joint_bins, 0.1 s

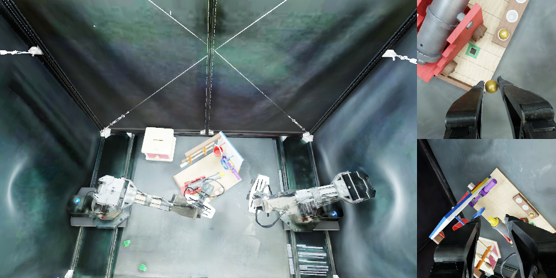R joints 10 -18 24 -30 88 -151, 60 -199 243, 50 1 -86, -84 26 -48, 30. L joints -8 21 6 25 60 -83, 14 22 82, 34 -14 -93, -45 -89 -4, 15. Camera -209 9 1248, 44 -1 -90, 2 -100 2

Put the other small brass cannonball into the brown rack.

130 124 131 129 128 129 126 130 132 121 129 131 127 0
